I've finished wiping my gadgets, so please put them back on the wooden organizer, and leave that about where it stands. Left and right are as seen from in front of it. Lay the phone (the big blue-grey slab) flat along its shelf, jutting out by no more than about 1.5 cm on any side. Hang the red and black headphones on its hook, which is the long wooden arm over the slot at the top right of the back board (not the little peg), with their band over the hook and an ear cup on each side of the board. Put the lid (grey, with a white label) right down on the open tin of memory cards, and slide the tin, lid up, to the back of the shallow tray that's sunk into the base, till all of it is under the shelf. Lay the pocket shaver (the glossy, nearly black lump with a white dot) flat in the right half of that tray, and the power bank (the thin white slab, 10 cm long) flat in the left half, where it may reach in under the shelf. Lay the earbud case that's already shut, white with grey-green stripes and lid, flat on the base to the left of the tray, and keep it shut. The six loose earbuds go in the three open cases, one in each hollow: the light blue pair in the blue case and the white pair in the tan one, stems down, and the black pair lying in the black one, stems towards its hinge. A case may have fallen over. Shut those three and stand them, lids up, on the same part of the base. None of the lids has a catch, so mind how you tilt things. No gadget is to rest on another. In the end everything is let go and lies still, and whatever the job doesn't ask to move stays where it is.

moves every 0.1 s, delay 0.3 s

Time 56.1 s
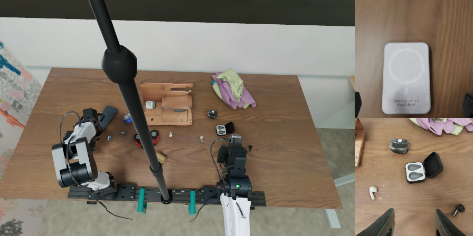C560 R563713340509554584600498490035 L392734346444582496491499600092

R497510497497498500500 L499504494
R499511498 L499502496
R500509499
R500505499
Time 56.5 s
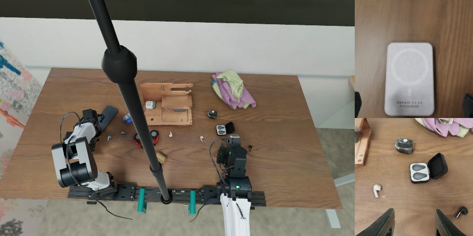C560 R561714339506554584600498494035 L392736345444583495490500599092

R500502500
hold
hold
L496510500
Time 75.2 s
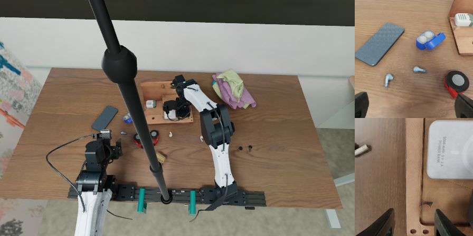C560 R511735388485599500493499600035 L434712344499554584600500501078

L504505499
L502502500
hold
R500498501
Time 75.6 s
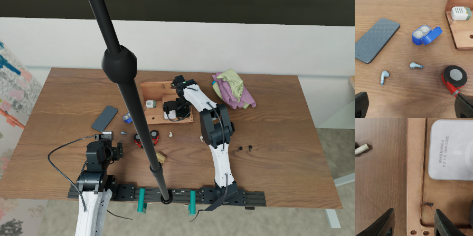C560 R511736388486599499492500600035 L435715344502556583600500498078

R500498501
R500498501
R499498501
R499498501
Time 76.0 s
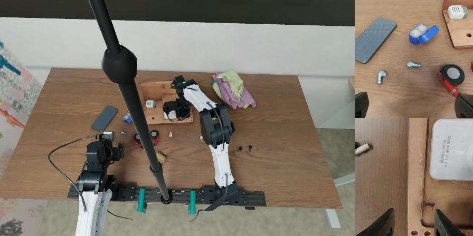C560 R511736388486599499492500600035 L435715344503556583600499497078

R499498501
R499498501
R498507501
R498515501501501502500
R499520500
R501524494
R501522493
R501520493
R500518493
R500518493
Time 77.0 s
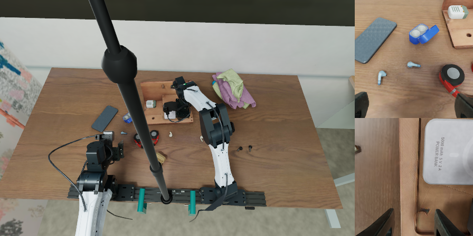C560 R511739389484599502492497600035 L435715344503556583600499497078

R500516493
R500516492
R500516492
R500515492
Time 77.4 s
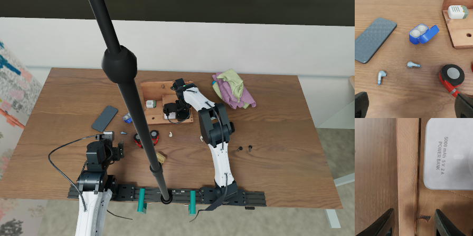C560 R511742390484599502492497600035 L435715344503556583600499497078

R500513492
R500511492
R500509493
R500509493
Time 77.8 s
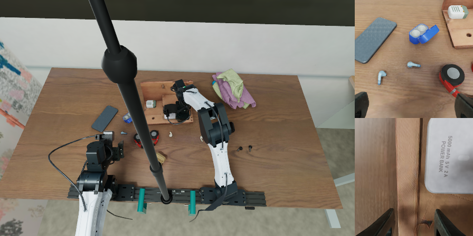C560 R511744389485599501492498600035 L435715344503556582600499497078

R500509493
R500508494
R499505496
R499502498
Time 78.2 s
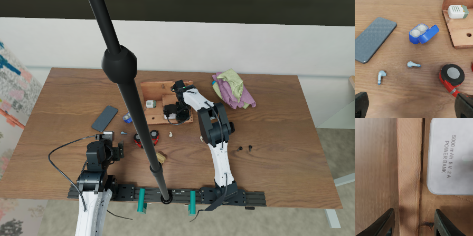C560 R511745389485599501492498600035 L435715344503557582600499497078

hold
hold
R499501500
R499502500
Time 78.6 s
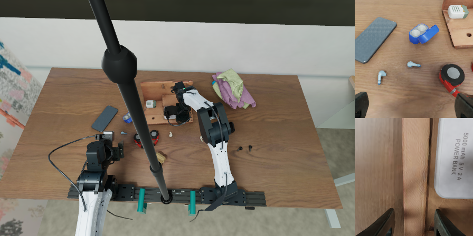C560 R511747388485599499493500600035 L435715344503557582600499497078

R500501500500500500495
R501501499500500500495
R500501499500500500494
R500500500500499500494
R500499501501500500494
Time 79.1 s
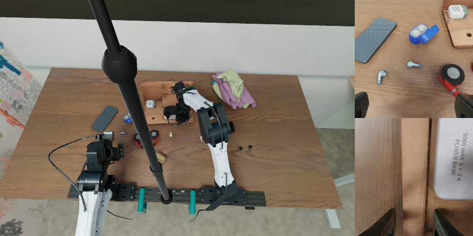C560 R511747388484599499493500600031 L435715344503557582600499497078

R500499501501500500494
R500499501500500500494
R500499500500500500494
R500498500500500500494
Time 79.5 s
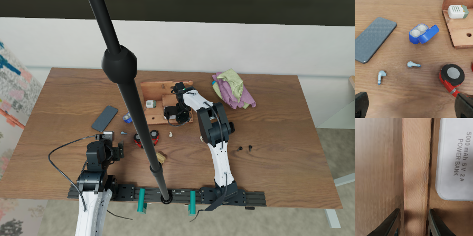C560 R511748388484599499493500600022 L435715344503557582600499497078

R500499500500500500495
R500499500500500500495
R498491499502500501507
R497484499504501501500
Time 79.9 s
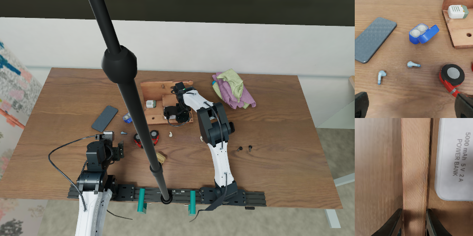C560 R511748388484599499493500600020 L435715344503557582600499497078

R498488496503502501500
R498490494502503501500
R498492493
R498495492501502500500
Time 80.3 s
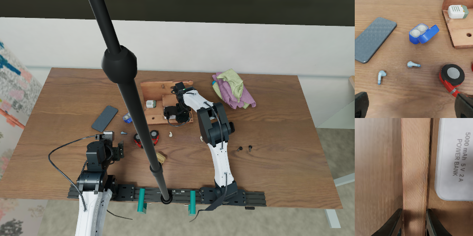C560 R511748388484599500494499600020 L435715344503557582600499497078

R498497491500503499500
R498499490
R498499490
R499499491
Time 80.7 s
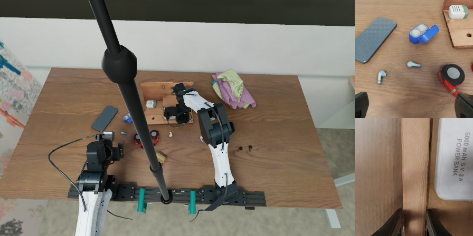C560 R511748387484599501495498600020 L435715344503557582600499497078

R499499492
R499499492
R499499492
R499499494
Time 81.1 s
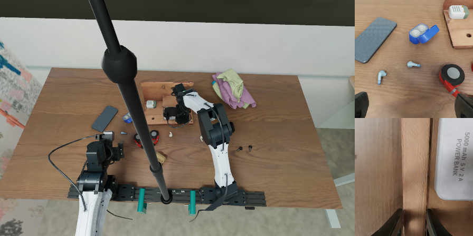C560 R511748386484599501496498600020 L435715344503557582600499497078

R499499495
R499499496
R500499497
R500499498
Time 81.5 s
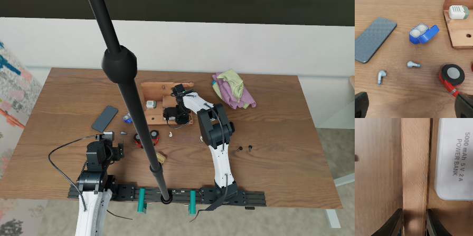C560 R510748385484599502498498600020 L435715344503557582600499497078

hold
hold
R500499499499499500514
R500499499499499500514
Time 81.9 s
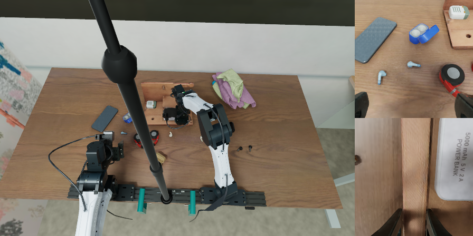C560 R510748385485599502498498600020 L435715344503557582600499497078

R500498502500500501508
R499498505
R499498505
R500498504
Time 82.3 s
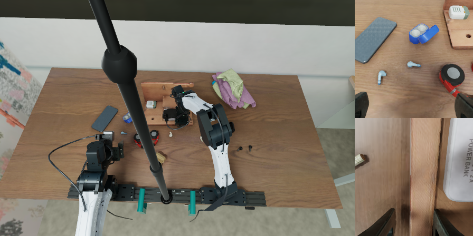C560 R510748383485599500498500600033 L435715344503557582600499497078

R505488511502502501500
R510477518503503502500
R508466518504503502500
R507459517505502502500
R525464502504504505511
R544468490503506508511
R571477495502510510516
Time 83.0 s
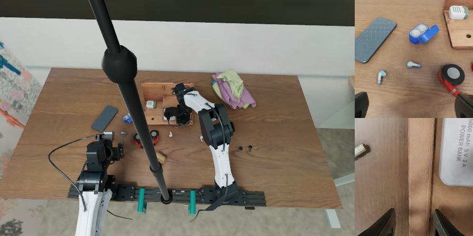C560 R513744384486599497500503600033 L435715344503557582600499497078

R581486510503512511511
R582490531503511511515
R578489542503508511510
R571481553507506509514
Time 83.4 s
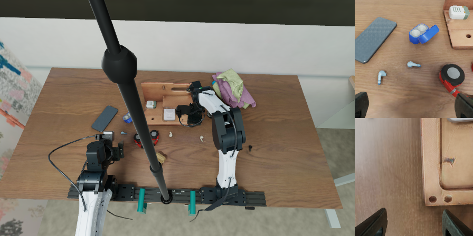C560 R529737380479598499509503600051 L435715344503557582600499497078

R568480557510505508510
R530498536507499505505
R494517518504494503500
R479522504499494502500
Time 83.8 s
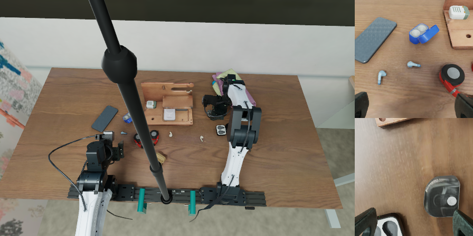C560 R557731392470595506523501597070 L435715344503557582600499497078

R482519500497496502500
R495514499497499501500
R502512500
R503512500
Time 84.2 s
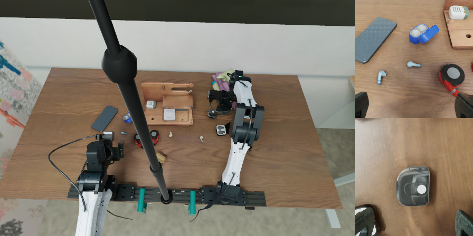C560 R558732398466594509519497598072 L435715344503557582600499497078

R503511500
R503510500
R503506500
R502502501
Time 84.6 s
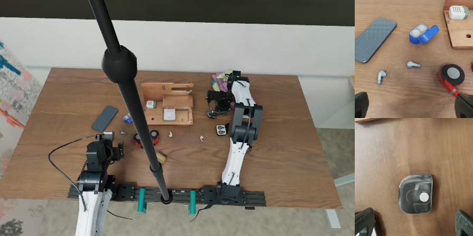C560 R558733398466594509519498598072 L435715344503557582600499497078

hold
hold
hold
R499511501
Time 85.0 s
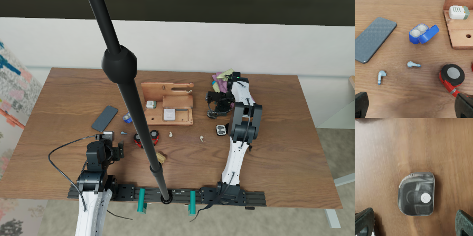C560 R559735398466594508519499598072 L435715344503557582600499497078

R498520502
R496525499
R495523497
R494517497
R494512498
R494510498
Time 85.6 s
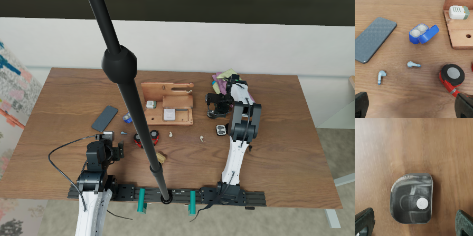C560 R559741399466594509519498598072 L435715344503557582600499497078

R495509499
R495508498
R495508498
R494509498
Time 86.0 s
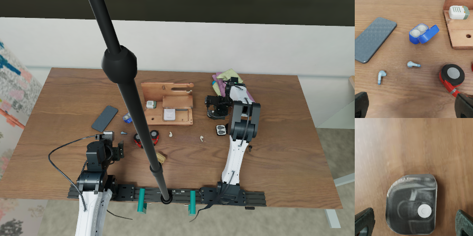C560 R559745399466594509520498598072 L435715344503557582600499497078

R494508498
R494505498
R494502498
R494501499
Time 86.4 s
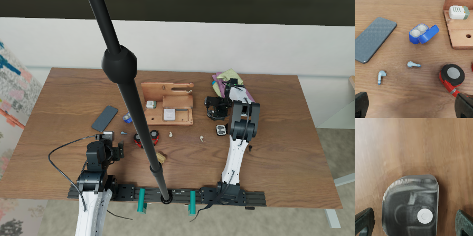C560 R559747399466594509520498598072 L435715344503557582600499497078

R494501499
R494501499
R495501499
R498501499
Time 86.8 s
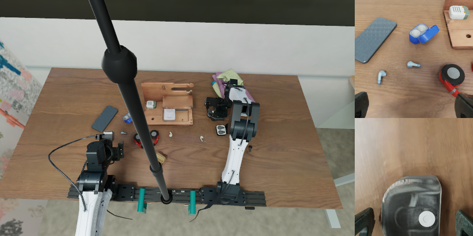C560 R559748399466594509520498598072 L435715344503557582600499497078

hold
hold
hold
R500500500500501500495
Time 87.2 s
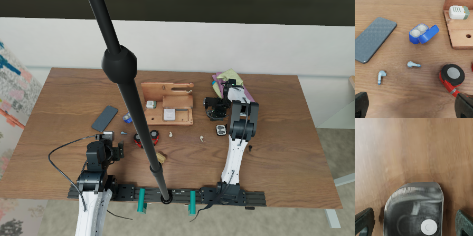C560 R557748399466594508520499598072 L435715344503557582600499497078

R500500500500501500495
R500500500500500500490
R500499500500500500490
R500499500500500500490
R500499500500500500490
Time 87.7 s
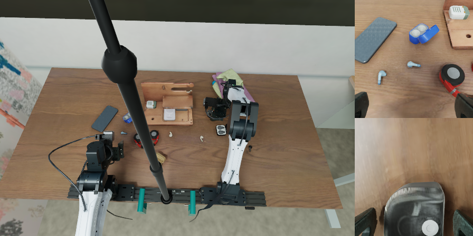C560 R557748399466594508521499598066 L435715344503557582600499497078

R500499500500500500490
R501499500500500500490
R500499500500500500490
R500499501500500500490
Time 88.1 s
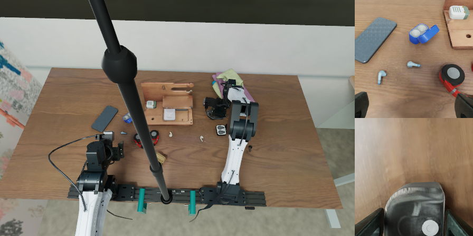C560 R557748399466594508521499598051 L435715344503557582600499497078

R500499501501500500495
R500499501501500500495
R501474506504500499495
R501449511507500499505
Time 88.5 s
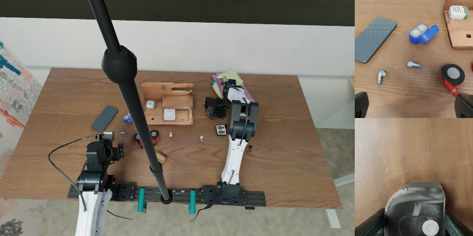C560 R557748399466594508521499598048 L435715344503557582600499497078

R490444500506515499500
R480444494508530498500
R464451479506543500500
R456463470502551502500
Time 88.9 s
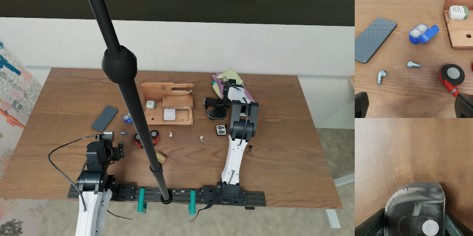C560 R557745397466594507524502597048 L435715344503557582600499497078

R453474468499556504500
R453479471498560504500
R453481480500562505500
R453483487502564505500
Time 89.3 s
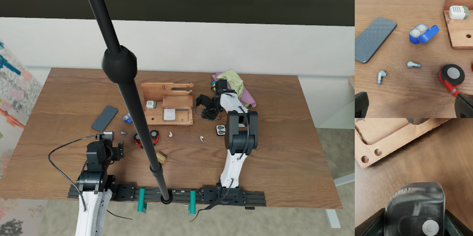C560 R543735390472593523554496584048 L435715344503557582600499497078

R454493509503563505500
R454503529503561504500
R478512539504546502500
R502517535503531500500
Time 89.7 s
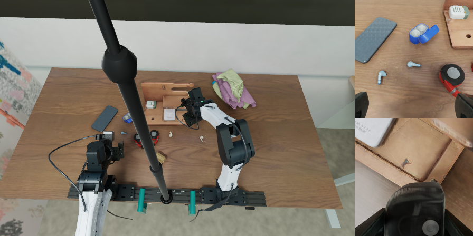C560 R521734381483594530588501547048 L435715344503557582600499497078

R514505525504519499500
R509492524507511499500
R503484521508506500500
R501484519508504500500
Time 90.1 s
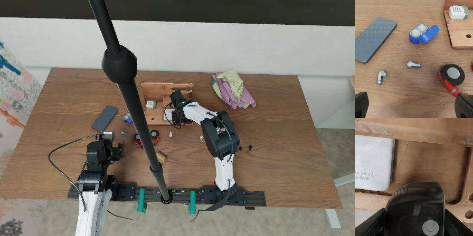C560 R512743385495595530600502510048 L435715344503557582600499497078

R501485518507503500500
R502485517507503500500
R502487514506502500500
R503492508503502499500
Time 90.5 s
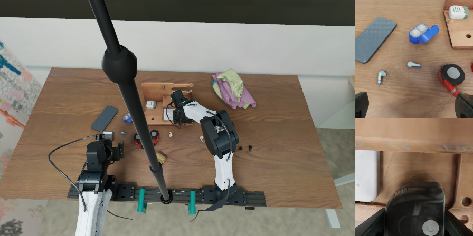C560 R514743387497595531600502504048 L435715344503557582600499497078

R502494504
R501495503
R501498499
hold
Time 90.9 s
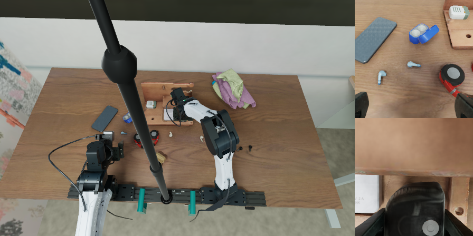C560 R514741391498593536600501502048 L435715344503557582600499497078

hold
hold
hold
hold
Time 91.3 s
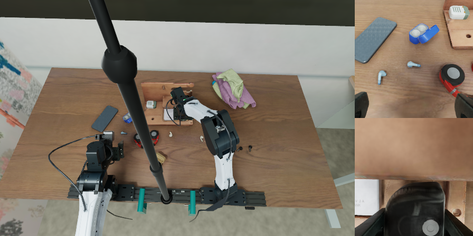C560 R514740391499593536600501502048 L435715344503557582600499497078

hold
R499498500
hold
R499498500
R499503505502499501500
R500506509504499501500
R500509511504500501500
R503512507502500500500
R504515506
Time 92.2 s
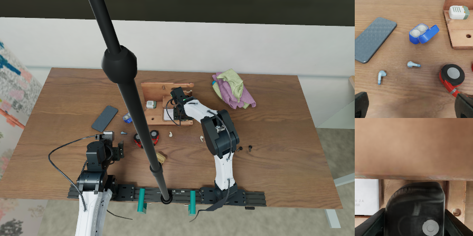C560 R513740393497592539600502502048 L435715344503557582600499497078

R503515507502499499500
R504518503
R504520501499499498500
R505521497497499497500
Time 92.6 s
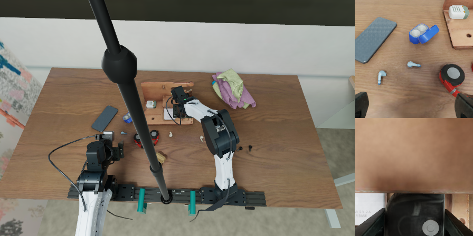C560 R513740396496591542600503501048 L435715344503557582600499497078

R505520497497499497500
R505520496497499497500
R505520496497499497500
R506520496496499497500
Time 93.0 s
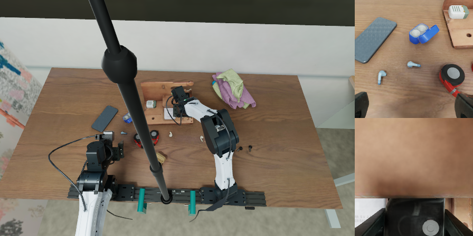C560 R513740397496590544600504501048 L435715344503557582600499497078

R506520495496499497500
R505517495497499497500
R503511496498499498500
R502507496
